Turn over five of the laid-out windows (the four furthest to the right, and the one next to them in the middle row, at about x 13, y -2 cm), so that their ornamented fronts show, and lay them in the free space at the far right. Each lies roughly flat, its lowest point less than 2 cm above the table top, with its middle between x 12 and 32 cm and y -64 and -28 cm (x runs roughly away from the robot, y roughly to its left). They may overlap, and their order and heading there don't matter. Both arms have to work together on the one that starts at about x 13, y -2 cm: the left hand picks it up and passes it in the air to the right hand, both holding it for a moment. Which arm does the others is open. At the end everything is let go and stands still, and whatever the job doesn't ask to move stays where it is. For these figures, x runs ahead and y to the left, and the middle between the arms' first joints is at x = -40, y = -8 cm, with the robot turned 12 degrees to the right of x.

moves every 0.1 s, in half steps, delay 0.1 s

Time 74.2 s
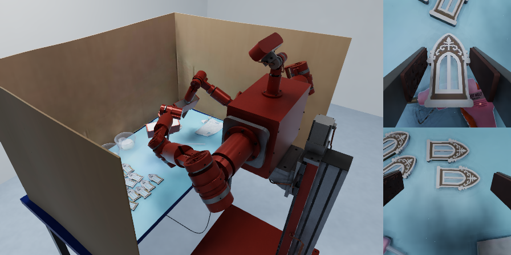C534 R477714582465588531568501573094e562678554 L460724548491589546595495530044e470651445

hold
hold
hold
L505502511504502502490
L510504520508504504490
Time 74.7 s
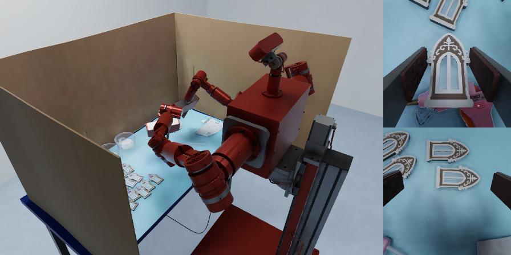C534 R477714582465588531568501573094e562678554 L460723548491588546595495530044e470650446

L511508522511506505490
L512508523514508505490
L511508522515508507490
L511508522515508507490e511550485
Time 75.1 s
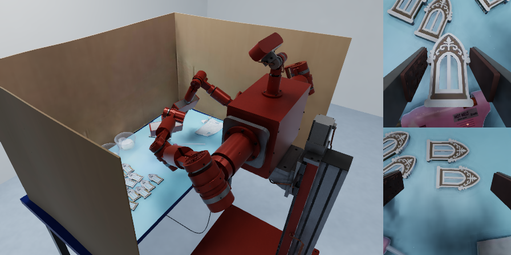C534 R477714582465588531568501573094e562678554 L464723554491583554597495524044e471654445

L511512522515508507490e517552483
L508516519516506505490
L510516517515508507490
L507520513515508507490
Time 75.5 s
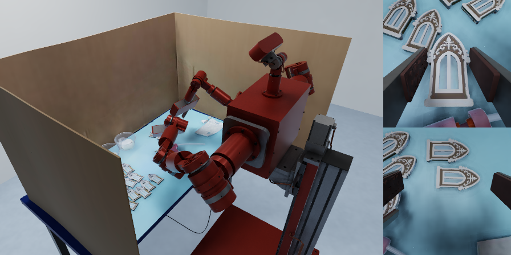C534 R477714582465588531568501573094e562678554 L466725559490574566598497518044e474664441

L505520506508504504490e523540488
L501518502e532528499
L503512500
L503508500
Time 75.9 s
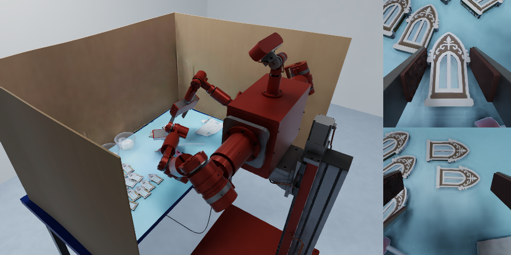C534 R477714582465588531568501573094e562678554 L466730560490571569599499515044e476670439

L500504500500500500514
L500500500500500500513
L500500500500500500505
hold
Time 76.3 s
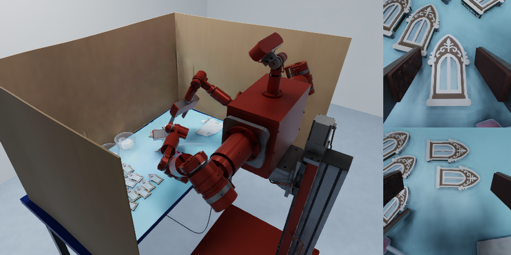C534 R477714582465588531568501573094e562678554 L466730560489571570599499516057e477670439

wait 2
L500492500
L500484500
L502462489
L504442475
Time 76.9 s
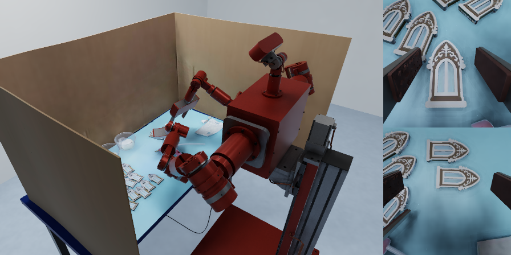C534 R477714582465588531568501573094e562678554 L467727561490571570599499515057e476670439

L503438466e487526472
L503442463e494528475
L505470479
L501496494
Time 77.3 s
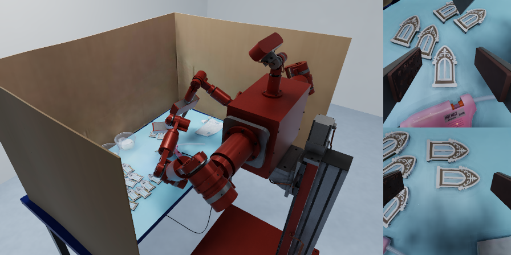C534 R477714582465588531568501573094e562678554 L468715555490571570599499515057e473673434

L499502498
hold
hold
hold
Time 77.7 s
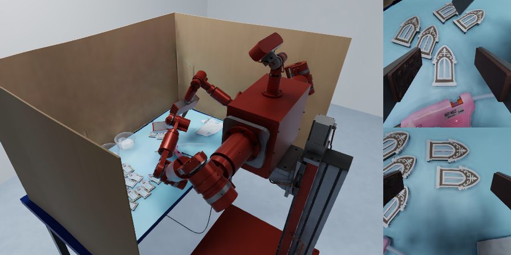C534 R477714582465588531568501573094e562678554 L468714554490570570599499515057e473674434

hold
hold
hold
hold
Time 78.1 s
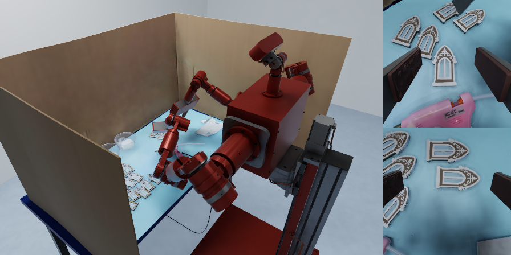C534 R477714582465588531568501573094e562678554 L468714554490570570599499515057e473674434

hold
hold
hold
hold
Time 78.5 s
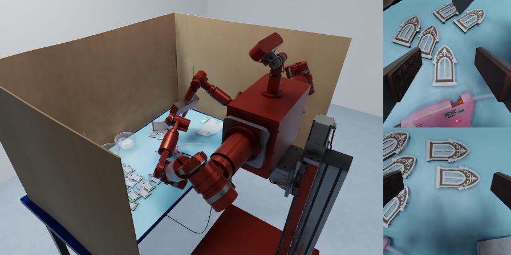C534 R477714582465588531568501573094e562678554 L468714554490570570599499515057e473674434

hold
hold
hold
hold
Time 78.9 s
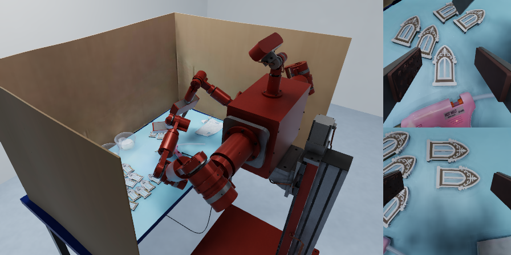C534 R477714582465588531568501573094e562678554 L468714554490570570599499515057e473674434

done
